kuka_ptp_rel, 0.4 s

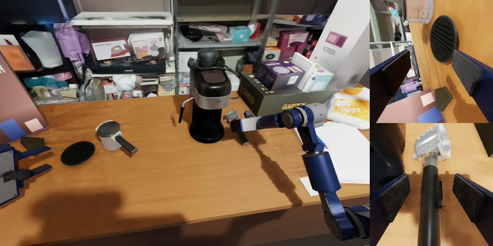R joints -62 77 81 -105 15 85 6, 674 -273 45, 70 9 -71, 13 -99 0, 59. L joints -93 -90 55 -140 -48 95 122, 500 436 90, 82 -34 -46, -42 18 -89, 58. Torso joints 548. Base. Head -2 42. Camera 118 -2 557, 75 -4 -66, -5 -100 0

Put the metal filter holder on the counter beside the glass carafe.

R: PTP_REL {A1 0.17, A2 0.67, A3 -0.42, A4 1.33, A5 -1.04, A6 -1.05, A7 0.26}
R: GRIP(59.3)
L: GRIP(58.2)
